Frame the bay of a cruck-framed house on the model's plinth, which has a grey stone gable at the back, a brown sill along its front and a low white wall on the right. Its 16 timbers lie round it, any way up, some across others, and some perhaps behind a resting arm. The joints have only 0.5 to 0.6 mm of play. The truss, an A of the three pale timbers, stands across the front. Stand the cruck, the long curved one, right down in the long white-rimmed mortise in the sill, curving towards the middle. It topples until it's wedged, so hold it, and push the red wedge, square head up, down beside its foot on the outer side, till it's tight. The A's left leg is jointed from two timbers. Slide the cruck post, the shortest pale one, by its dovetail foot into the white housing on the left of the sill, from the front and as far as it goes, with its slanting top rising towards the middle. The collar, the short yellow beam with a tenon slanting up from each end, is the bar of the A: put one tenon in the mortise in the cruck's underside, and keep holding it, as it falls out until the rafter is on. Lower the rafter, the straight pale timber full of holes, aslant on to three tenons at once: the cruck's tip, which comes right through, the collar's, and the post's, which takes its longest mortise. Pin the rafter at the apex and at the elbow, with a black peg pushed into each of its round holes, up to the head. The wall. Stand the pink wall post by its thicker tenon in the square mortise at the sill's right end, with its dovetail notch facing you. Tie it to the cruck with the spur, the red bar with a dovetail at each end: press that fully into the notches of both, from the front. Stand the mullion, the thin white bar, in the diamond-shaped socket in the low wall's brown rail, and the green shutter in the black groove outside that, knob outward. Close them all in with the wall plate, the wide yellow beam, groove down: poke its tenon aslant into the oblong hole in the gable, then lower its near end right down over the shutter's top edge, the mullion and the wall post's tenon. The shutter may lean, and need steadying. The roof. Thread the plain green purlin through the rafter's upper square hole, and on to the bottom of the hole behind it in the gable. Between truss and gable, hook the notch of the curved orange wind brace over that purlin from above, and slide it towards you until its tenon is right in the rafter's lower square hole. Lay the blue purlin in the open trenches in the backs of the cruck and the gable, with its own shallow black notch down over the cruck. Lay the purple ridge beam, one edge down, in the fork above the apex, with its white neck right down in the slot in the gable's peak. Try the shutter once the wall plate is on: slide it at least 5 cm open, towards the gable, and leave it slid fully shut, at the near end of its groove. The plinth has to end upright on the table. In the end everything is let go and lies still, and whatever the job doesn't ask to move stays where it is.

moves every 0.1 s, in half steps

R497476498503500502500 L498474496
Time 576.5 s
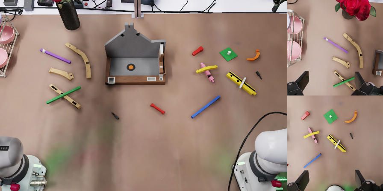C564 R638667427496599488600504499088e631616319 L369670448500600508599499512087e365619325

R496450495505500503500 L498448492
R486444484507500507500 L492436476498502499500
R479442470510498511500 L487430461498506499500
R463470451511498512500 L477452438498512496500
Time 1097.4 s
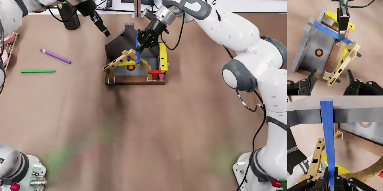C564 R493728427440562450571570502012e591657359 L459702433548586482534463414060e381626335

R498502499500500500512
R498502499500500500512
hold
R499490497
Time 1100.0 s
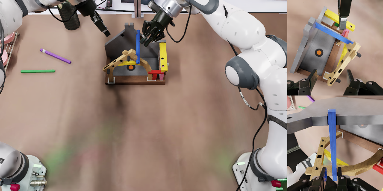C564 R499721432439562450571571502024e594656361 L459702433548586482534463414060e381626335

R502506504
R499504502
R498502503
hold
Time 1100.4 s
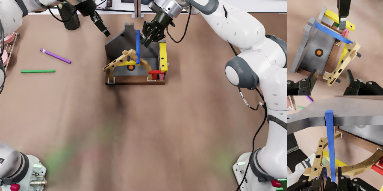C564 R500722432440562450571570502024e594657361 L459702433548586482534463414060e381626335

hold
hold
hold
hold
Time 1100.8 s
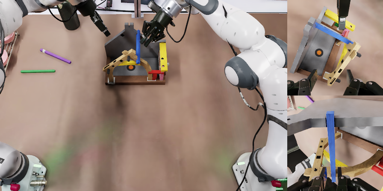C564 R499722432440562450571571503024e594657361 L459702433548586482534463414060e381626335

hold
hold
R521482511 L499484497495488504500
R543466522 L496468495491476506500
R567458528501502498500 L488456490490470508500
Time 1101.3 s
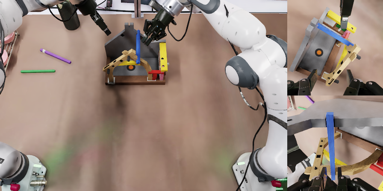C564 R502720434440563450571570503024e595657362 L460700433548586483541461418060e381626335

R585456527 L476450482489468510500
R590458521502504497500 L467450474489468510500
R593462506506506494537 L455454467488470511500
R594464497510508495537 L446462459487470513500
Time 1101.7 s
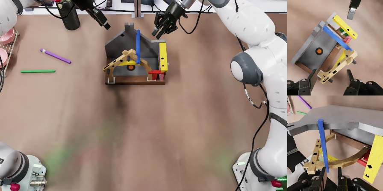C564 R515716441440565453573568501031e600654363 L458693433549586487555457428060e380624332

R597466485513510494536 L437472453487470513500
R574474476511508497523 L447484457490478512500
R576478472511508497510 L436490455491478514500
R581484468514508497500 L430492454490476515500
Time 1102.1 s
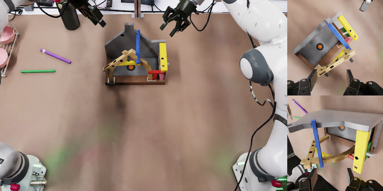C564 R527712442441570458576565500061e604645358 L453688431549586489566455440060e377621327

R594488471515508495500 L418492453488472516500
R573490470514506497500 L429496455491480514500
R575488467514506497500 L421498457491480514474
R580490467515506495500 L412502456490478515474
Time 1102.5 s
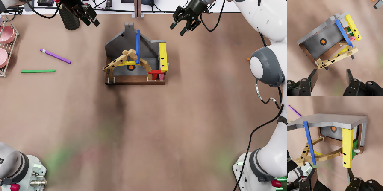C564 R539710442443574464579561500061e607638352 L446686429548587490574454451051e375619322

R591490468518508495500 L402504457488472516475
R571492466514506497500 L417504460491480514491
R573490463514504497500 L411508461491480514500
R578492462515504495500 L404512461490478515500
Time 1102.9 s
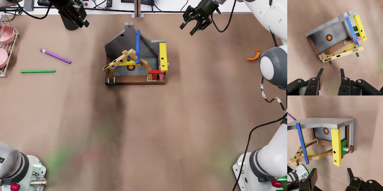C564 R550709441445578470582557499061e611632347 L436686427546588491581454464034e372617318

R589494464519504493500 L394516462488472516500
R569494465515504495500 L412514464490480515500
R571492462514502497500 L408518466491478514500
R577492461515502495500 L403522467490476515500
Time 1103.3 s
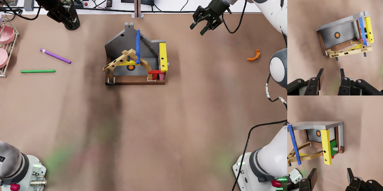C564 R562708441449582476585553499061e615627341 L426687427545589493586455477034e370616315

R587496463517502492500 L390528471488472516500
R567496462515502495500 L409524471491480514500
R568494460514500497500 L410528474491480514500
R570496459515500495500 L407532475489478514500
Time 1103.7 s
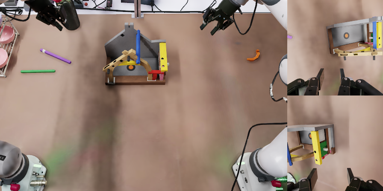C564 R574707440453586481588548499061e618623336 L414690428543590494590457491034e368616314

R584498461516500493500 L398538478488476516500
R566498463512498496500 L414532479491480514500
R568498460512498496500 L414538483490480512500
R573498463513498494500 L413542488490478512500
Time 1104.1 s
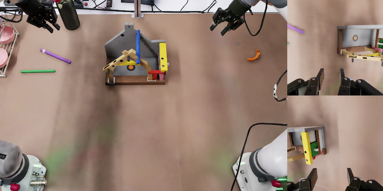C564 R585706439458590486591543499061e622621331 L403694428541591494591459504034e367616314

R583500462515498491500 L405550493489476514500
R566500463514498497500 L421546495491482514500
R567500462514496497500 L422552503491482514500
R574504461513496494500 L423560510491480514500
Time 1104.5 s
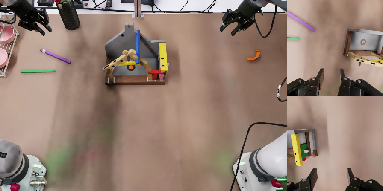C564 R597706438464593490593537500061e625619327 L393699429539592494591462517034e365616315

R584506461514496492500 L416568518490476515500
R564506462512496496500 L429560515491482514500
R564508462512494496500 L431562516491480514500
R568512463511494493500 L431564520490480515500
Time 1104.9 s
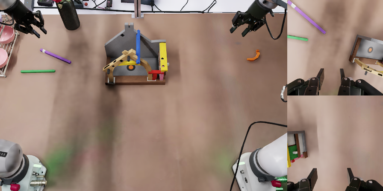C564 R609707437470595494595530500061e628617323 L384707433537593494589466530034e365617320

R577516464513494491500 L425568526490476515500
R560514465510494495500 L435556521491482514500
R551522464511492497500 L436560526491482514500
R546528465510492499500 L436564531489480514500
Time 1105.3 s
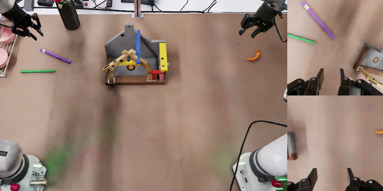C564 R620709437476597497597524500061e630617321 L376715436535593494586470542034e364619325

R547536466509492501500 L432570537489478514500
R536530466506492501500 L443560530490484512500
R525538468505492503500 L444566533490482512500
R514544471507492504500 L446568537490480512500
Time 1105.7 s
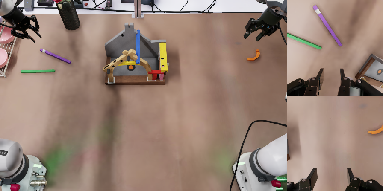C564 R627713435477597498597523501061e631617321 L370724441533594494581475553034e364623333

R509554475507492504500 L446576541489476514500
R504548474507492504500 L454562532490482512500
R499534476504494505500 L457568534490482512500
R496522481504494505500 L459572538490478512500
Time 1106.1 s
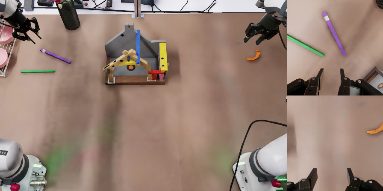C564 R628718434478598498598522501061e631617321 L365733447530595493575481563034e364628340

R493512484504494505500 L458580544488474511500
R493510484504494505500 L464564534491480511500
R493510484504494505500 L469570537489478510500
R493510484504494505500 L473574540489474510500
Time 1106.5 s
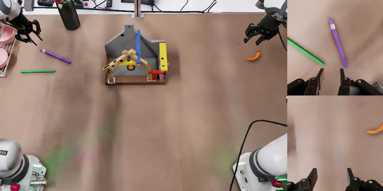C564 R628719434478598498598522502061e631617321 L362743452527596491567487573034e364634348

R492510486504496505500 L476576542489472510500
R492504486503496507500 L482584543486468510500
R491496487503498507500 L490584543486466510500
R491490492503500507500 L494572536487470509500
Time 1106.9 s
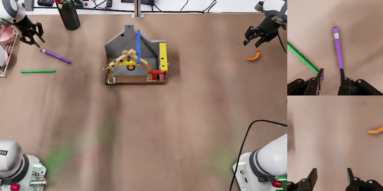C564 R628721433478597498597523505061e631616320 L361755457525596489554496584034e365641356

R490488496503502507500 L501562532490476508500
R494492499 L505550527494482506500
R496498500 L506540520495486504500
L504530517498490503500
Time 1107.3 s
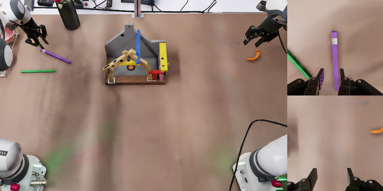C564 R628719432475597500597525504061e632616318 L362762461523597487546501589034e366647361

R500504504 L501526510499494502500
R500504504 L499524506
R500504504 L498524503
R500504504 L498524503
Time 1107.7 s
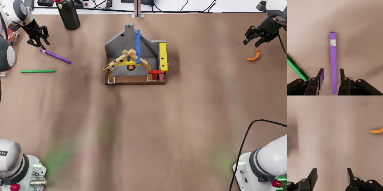C564 R627719432475597500597525504061e632616318 L363765461522597487544502590034e367649362

R500504504 L499526502
R500504504 L501526503
R500504504 L501520503
R500504504 L499514502
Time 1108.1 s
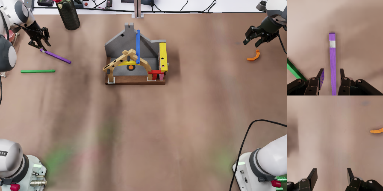C564 R627719432475597500597525504061e632616318 L363768461522597487544502590034e367650363

R500504504 L499508502
R500504504 L497506501
R500504504 L497504501
R500502504 L497506501
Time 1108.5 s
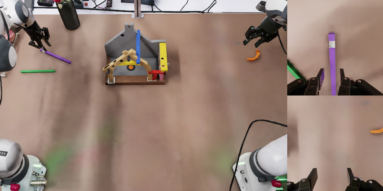C564 R627720432475597500597525504061e632616318 L363768462522597487544502590034e367651363

L497506501
L496504500
R502496504 L497504498
R502496504
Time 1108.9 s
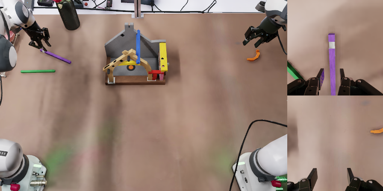C564 R627720432475597500597525504061e632616319 L363769462522597488543502590034e367651363

R502496504
hold
hold
hold
